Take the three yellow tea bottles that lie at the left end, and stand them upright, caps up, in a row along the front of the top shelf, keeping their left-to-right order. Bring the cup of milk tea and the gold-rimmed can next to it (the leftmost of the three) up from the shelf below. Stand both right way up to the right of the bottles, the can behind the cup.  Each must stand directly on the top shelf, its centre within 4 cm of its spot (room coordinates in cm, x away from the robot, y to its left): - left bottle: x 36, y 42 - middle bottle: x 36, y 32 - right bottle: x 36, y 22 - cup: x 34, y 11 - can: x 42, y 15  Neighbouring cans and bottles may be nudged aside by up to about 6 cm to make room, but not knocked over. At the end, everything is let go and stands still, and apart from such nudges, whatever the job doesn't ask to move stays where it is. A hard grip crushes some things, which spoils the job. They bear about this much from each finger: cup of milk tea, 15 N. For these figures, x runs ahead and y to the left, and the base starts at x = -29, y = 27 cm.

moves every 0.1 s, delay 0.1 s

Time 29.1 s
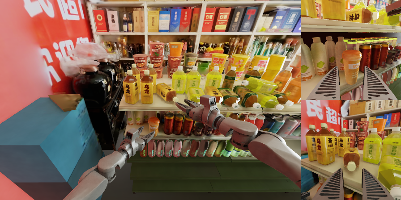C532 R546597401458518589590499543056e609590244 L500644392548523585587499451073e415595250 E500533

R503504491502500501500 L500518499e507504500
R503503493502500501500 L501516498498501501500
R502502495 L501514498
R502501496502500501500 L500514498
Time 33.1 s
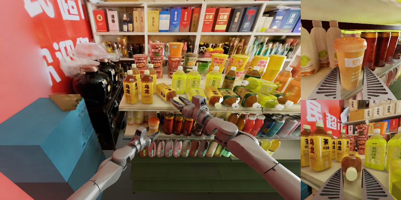C532 R540599414458509590591499542056e598596254 L509658406550527583586499449069e428597268 E500533

R498506500 L500496503501500500495
R498506500 L500497502501500500495
R499503500 L500497501
L500498501
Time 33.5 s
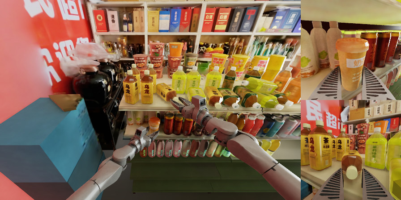C532 R540600414458510590591499542056e598596254 L509657407550526583586499448063e428597269 E500533

hold
hold
hold
hold
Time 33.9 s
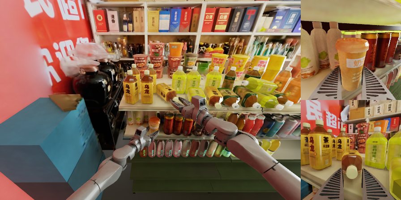C532 R540600414458510590591499542056e598596254 L509657407550526583586500448063e428597269 E500533

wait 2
R500501500500501500460
R500501500500501500460
R500501500500500500465
R500500500500500500469
